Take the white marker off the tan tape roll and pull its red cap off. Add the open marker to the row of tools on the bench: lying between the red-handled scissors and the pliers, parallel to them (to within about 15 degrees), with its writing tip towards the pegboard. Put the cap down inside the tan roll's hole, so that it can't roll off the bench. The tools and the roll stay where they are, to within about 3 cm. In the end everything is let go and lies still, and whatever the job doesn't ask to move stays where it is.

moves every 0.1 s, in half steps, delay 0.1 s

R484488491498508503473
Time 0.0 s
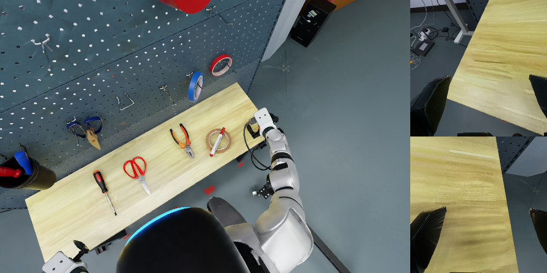C571 R553680335483561578587472541082e551625262 L384674213422549538557532576082e460633180

R469476485497518508473
R441460479496528515484
R430448483497536518500
R452464484496526512500
R457478481494528511500
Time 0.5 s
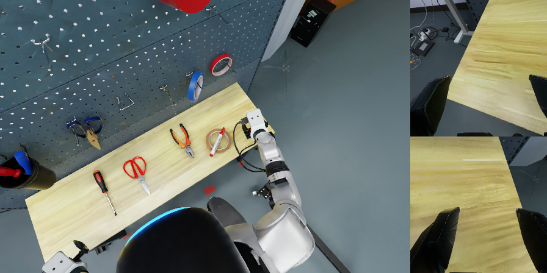C571 R545675330491563577593478528056e552630253 L384674213422549538557532576082e460633180

R456490475494532511500
R436498465492538517500
R435494470495538516500
R435496467494540515500
R439498468493538512500
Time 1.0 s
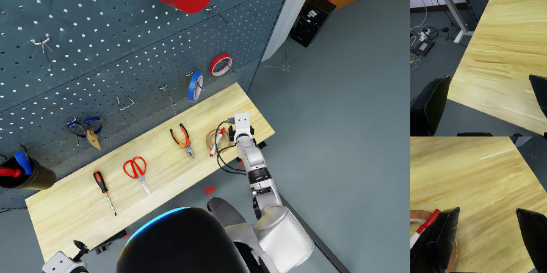C571 R532674324505566575599488504056e542635249 L384674213422549538557532576082e460633180

R458496479496526509500
R465498484497520508500
R479496492499512504500e480500497 Le500500500
R479496495499504504500e494500498 Le500500500
R476494495501506506500
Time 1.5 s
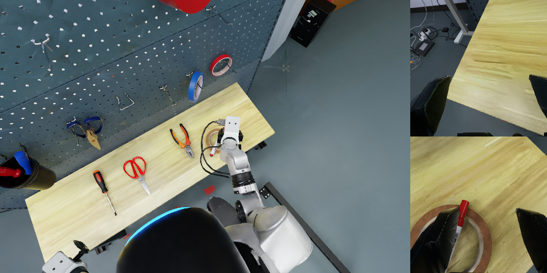C571 R525675320515569571599493485056e531637246 L384674213422549538557532576082e460633180

R473498493501504506500e491500498 Le500500500
R478498493e497500500 Le500500500
R474496495499504504500
R478500493499504504500e493500500 Le500500500
R471502489498506506500
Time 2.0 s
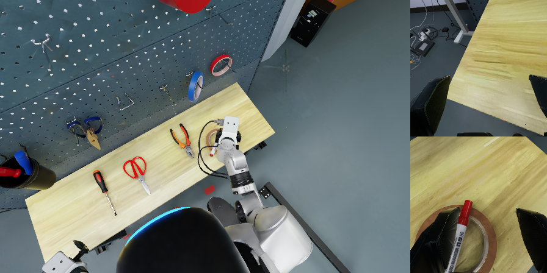C571 R523674319518569570598495480056e531637247 L384674213422549538557532576082e460633180

R475498494499502504500
R479500495e494500501 Le500500500
R483498500e505500504 Le500500500
R477498498501500506500
R479498495e499500502 Le500500500
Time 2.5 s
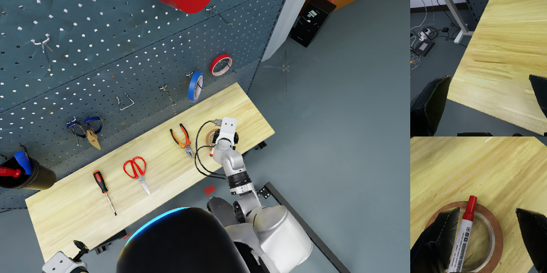C571 R522674318520570569597495477056e530637247 L384674213422549538557532576082e460633180

R476500492498504506500
R478498493e497500500 Le500500500
R478500493499502504500
R478498496e499500502 Le500500500
R478500493499502504500
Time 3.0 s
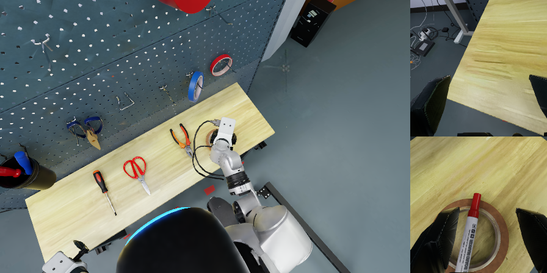C571 R520674317521571568596497473056e529637247 L384674213422549538557532576082e460633180

R479500495e496500502 Le500500500
R478500493499502504500
R472498494499502504500
R476498495
R481498496
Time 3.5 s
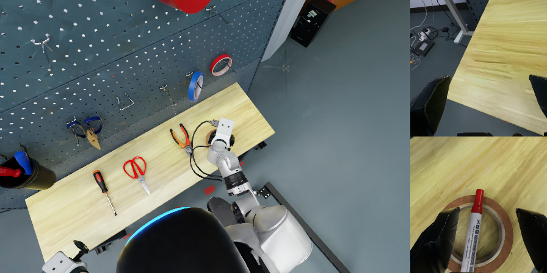C571 R518675316522571566595498470056e529636247 L384674213422549538557532576082e460633180

R484498498
R484498498
R484498498
R484496498
R484496498
R484496498
R484496498
R484496498
R487496500
R492498501
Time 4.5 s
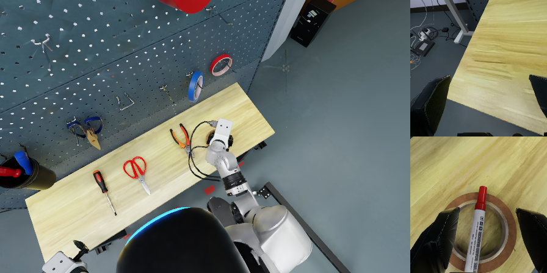C571 R517675315522572566595498470056e528636247 L384674213422549538557532576082e460633180

R494498501
R494498501
R496498499
R496500499
R496500499
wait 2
R498510509499502502478
R502518517499504502478
R508530526500508500487
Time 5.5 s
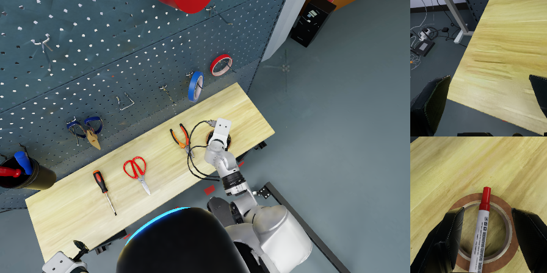C571 R516675316521572566596499471041e527636248 L384674213422549538557532576082e460633180

R519536529501510498500
R519534524500508497500
R520530517500506497500
R515524514
R512522511
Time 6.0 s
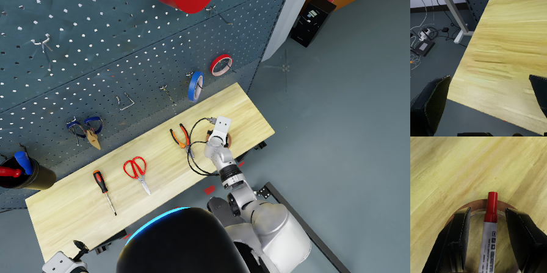C571 R516682321523573565594501467034e526634253 L384674213422549538557532576082e460633180

R512518511
R510516510
R510510510
R508504506
R508500503500500497467 L514492508502502494460
